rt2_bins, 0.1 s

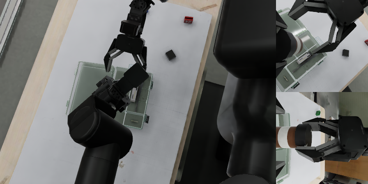R 299 -29 166, -1 91 -42, 100 1 0, 84. L 298 23 182, 0 -42 -91, -83 50 -23, 59. Camera 176 216 1103, 7 -22 -97, -96 -29 0

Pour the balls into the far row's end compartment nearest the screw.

0 128 132 126 128 128 128 51 128 128 128 128 128 128 160
